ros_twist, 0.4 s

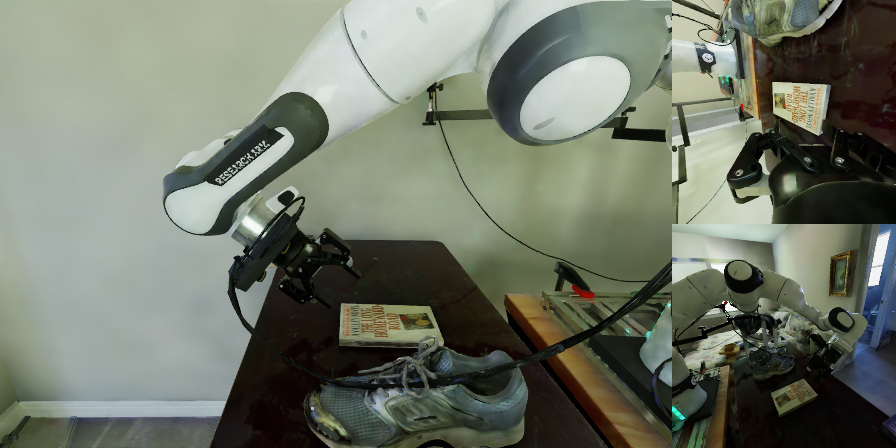R 502 -139 72, -78 -3 -63, 63 2 -78, 76. Camera 483 389 384, 6 -94 -33, -100 -7 1

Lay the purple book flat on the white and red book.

twist: {linear: {x: 0.118, y: -0.092, z: 0.084}, angular: {x: 0.00, y: -0.02, z: 0.82}}
gripper: {position: 0.077}
